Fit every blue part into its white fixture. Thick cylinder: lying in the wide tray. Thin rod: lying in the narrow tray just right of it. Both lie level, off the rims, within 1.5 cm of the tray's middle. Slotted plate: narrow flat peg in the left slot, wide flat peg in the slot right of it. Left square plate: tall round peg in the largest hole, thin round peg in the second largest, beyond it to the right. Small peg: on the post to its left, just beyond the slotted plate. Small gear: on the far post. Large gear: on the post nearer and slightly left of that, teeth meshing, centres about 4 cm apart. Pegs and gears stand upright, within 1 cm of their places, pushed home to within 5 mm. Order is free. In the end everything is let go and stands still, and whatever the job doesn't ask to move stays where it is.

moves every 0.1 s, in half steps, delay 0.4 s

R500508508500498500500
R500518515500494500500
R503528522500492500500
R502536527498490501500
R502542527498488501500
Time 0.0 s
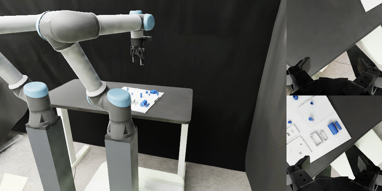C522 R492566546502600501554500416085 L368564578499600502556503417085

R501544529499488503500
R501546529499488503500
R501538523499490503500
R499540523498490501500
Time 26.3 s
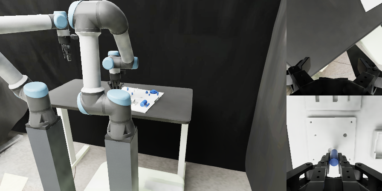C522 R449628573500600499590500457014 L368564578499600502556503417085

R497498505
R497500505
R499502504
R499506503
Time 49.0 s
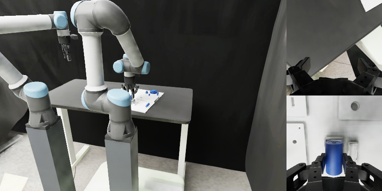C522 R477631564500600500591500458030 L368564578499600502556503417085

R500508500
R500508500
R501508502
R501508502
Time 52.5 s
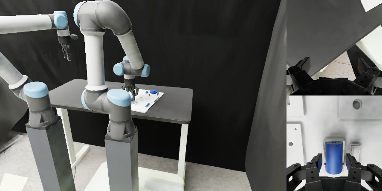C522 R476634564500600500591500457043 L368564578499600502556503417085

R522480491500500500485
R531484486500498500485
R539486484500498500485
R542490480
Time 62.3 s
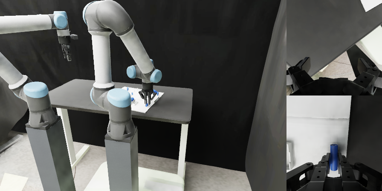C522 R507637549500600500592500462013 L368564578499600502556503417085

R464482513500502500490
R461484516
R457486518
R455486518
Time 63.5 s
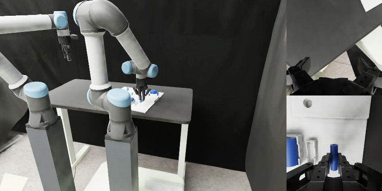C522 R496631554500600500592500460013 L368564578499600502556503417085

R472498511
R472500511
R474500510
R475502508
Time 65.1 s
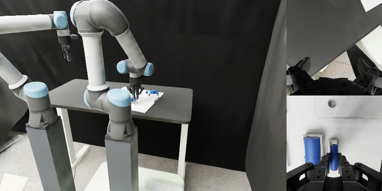C522 R486631558500600500591500459013 L368564578499600502556503417085

R495512497
R495514497
R494514495
R494514495
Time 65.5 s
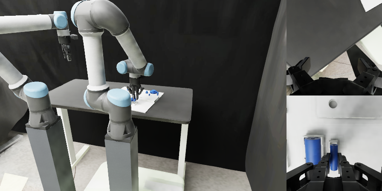C522 R486631558500600500591500459013 L368564578499600502556503417085

R494514495
R494514495
R494516495
R494514495
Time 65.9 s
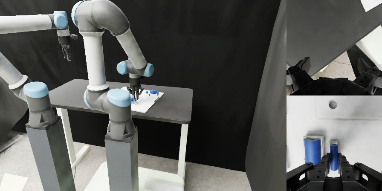C522 R486632559500600500591500459013 L368564578499600502556503417085

R494512495
R494510495
R494508495
R494506495
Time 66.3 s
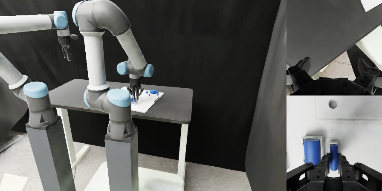C522 R486633559500600500591500459013 L368564578499600502556503417085

R495504497
R497502497
hold
hold
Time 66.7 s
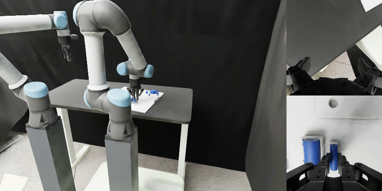C522 R486634558500600500591500459013 L368564578499600502556503417085

hold
hold
hold
R501500502502502499490
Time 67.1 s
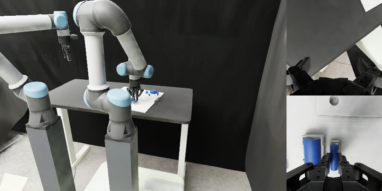C522 R485634558500600499591500459013 L368564578499600502556503417085

R501502502502504499490
R501504502
R501504502
R500506500
R502508499
R502508499
R502510499
R500510500
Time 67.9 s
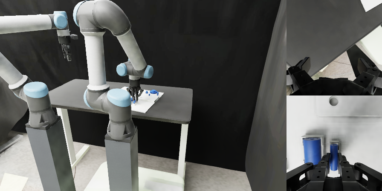C522 R485634558500600500591500458013 L368564578499600502556503417085

R500508500
R500508500
R499506498
R499504498
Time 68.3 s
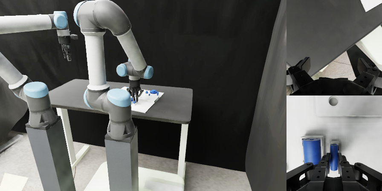C522 R485635558500600501591500458013 L368564578499600502556503417085

hold
hold
hold
hold
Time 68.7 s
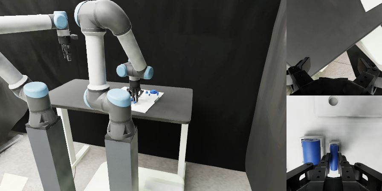C522 R485636558500600500591500458013 L368564578499600502556503417085

hold
R502500499500502500514
R502498499500502500511
R500498500500502500511
R500498500500500500511
R500498500500500500505
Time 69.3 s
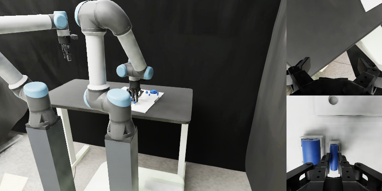C522 R485636558500600500590500457013 L368564578499600502556503417085

hold
hold
hold
R501492504
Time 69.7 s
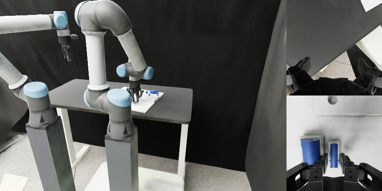C522 R485636558500600500590500457024 L368564578499600502556503417085

R501486504
R507482508
R510480512
R517480520
R524482528
R527482533
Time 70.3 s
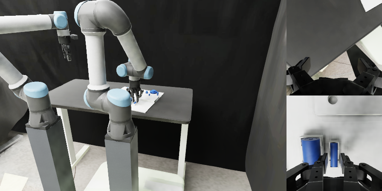C522 R485635558500600500590500457024 L368564578499600502556503417085

R524486530
R525488532
R527492533
R530492535
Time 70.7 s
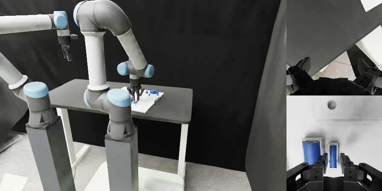C522 R487633560500600500590500457024 L368564578499600502556503417085

R530494537
R531494538
R532494540
R527494533
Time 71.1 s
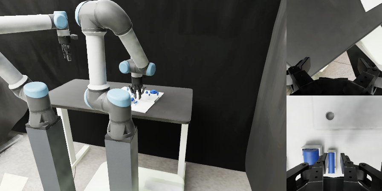C522 R491631564500600500590500457024 L368564578499600502556503417085

R527496533
R529496533
R530498537
R533498538
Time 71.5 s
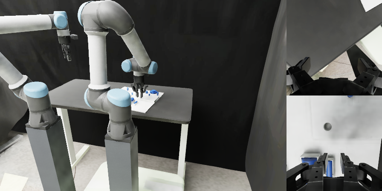C522 R494630569500600500590500457024 L368564578499600502556503417085

R534498540
R534498540
R534498540
R534498540
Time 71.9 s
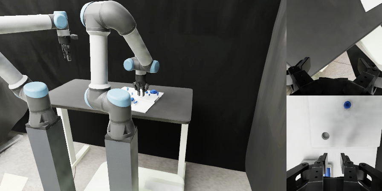C522 R498629572500600500590500457024 L368564578499600502556503417085

R525500532
R525502532
R525502532
R527502531
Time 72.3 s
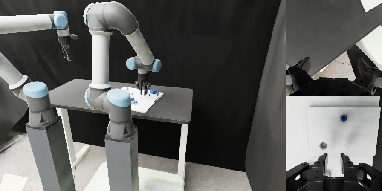C522 R501629577500600500590500457024 L368564578499600502556503417085

R527502531
R526502530
R524504528
R523504526
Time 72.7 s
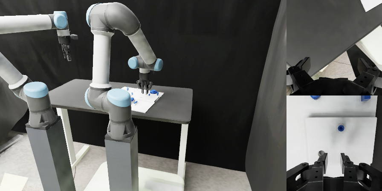C522 R504629580500600500590500457024 L368564578499600502556503417085

R520504525
R517504522
R517504520
R514504519
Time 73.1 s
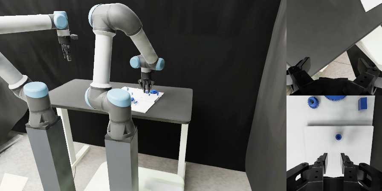C522 R507629584500600500590500457024 L368564578499600502556503417085

R514506517
R513506515
R512506513
R510506512
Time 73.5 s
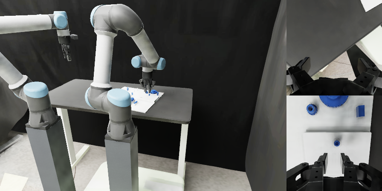C522 R509629586500600500590500457024 L368564578499600502556503417085

R510506512
R507506510
R507506510
R507506508
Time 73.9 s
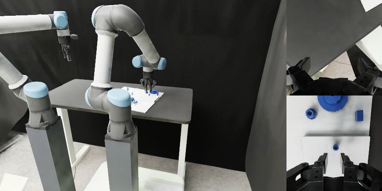C522 R510629587500600500590500457024 L368564578499600502556503417085

R507506508
R506506506
R506506506
R506508506
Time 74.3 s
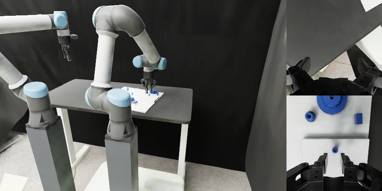C522 R511629589500600500590500457024 L368564578499600502556503417085

R506508506
R506508506
R504508505
R503510503
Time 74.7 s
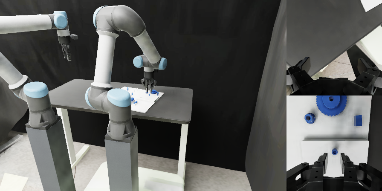C522 R511629589500600500590500457024 L368564578499600502556503417085

R503510503
R503510503
R501510502
R501508502
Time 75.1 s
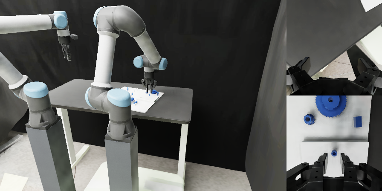C522 R512630590500600500590500457024 L368564578499600502556503417085

R501506502
R501506502
R500506500
R500506500
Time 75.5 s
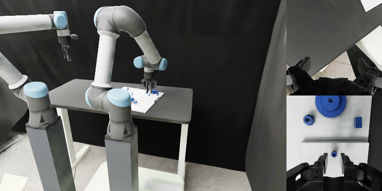C522 R512630590500600500590500457024 L368564578499600502556503417085

hold
hold
hold
hold
hold
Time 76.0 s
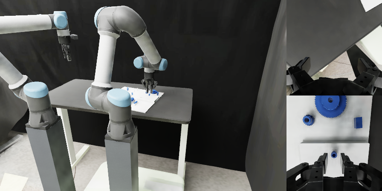C522 R512631590500600500590500457024 L368564578499600502556503417085

hold
R500502500
R500504500500498500500
R500508500
R500510500
R500510500
R500510500
R500510500
R499510498
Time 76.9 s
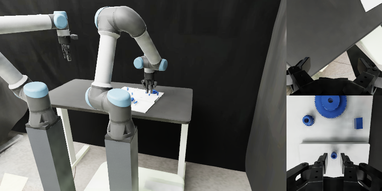C522 R512632590500600500591500458024 L368564578499600502556503417085

R499510498
R497510499
R497510499
R499510498
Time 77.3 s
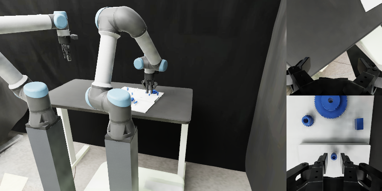C522 R512633590500600500591500458024 L368564578499600502556503417085

R499510498
R499510498
R497510499
R497510499
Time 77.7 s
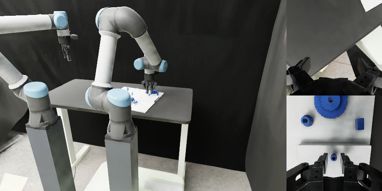C522 R512634590500600500591500458024 L368564578499600502556503417085

R499506498
R499504498
hold
hold
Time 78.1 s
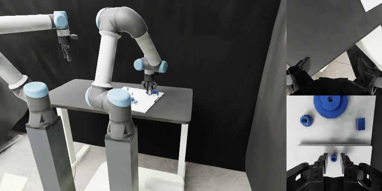C522 R512635590500600500591500458024 L368564578499600502556503417085

R499502498498500501476
R499500498498500501476
R500500500498500501476
hold
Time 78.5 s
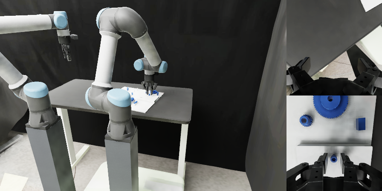C522 R512635590500600500591500458024 L368564578499600502556503417085

R501498502500500500489
R501498502500500500489
R501498502502500499489
hold
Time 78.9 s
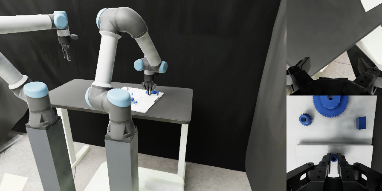C522 R512635590500600500591500458011 L368564578499600502556503417085

hold
hold
hold
hold
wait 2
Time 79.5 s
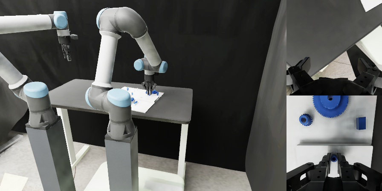C522 R512635590500600500591500458011 L368564578499600502556503417085

hold
R500496500
R501494502
R501490502
R501488502
R501486502
R501484502
R501482502
R501482502
R501482502
R501482502
R501480502
R501476502
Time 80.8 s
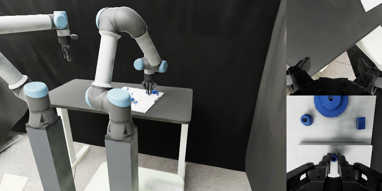C522 R512634590500600500591500458011 L368564578499600502556503417085

R491476499
R482476495
R471480494
R462484491
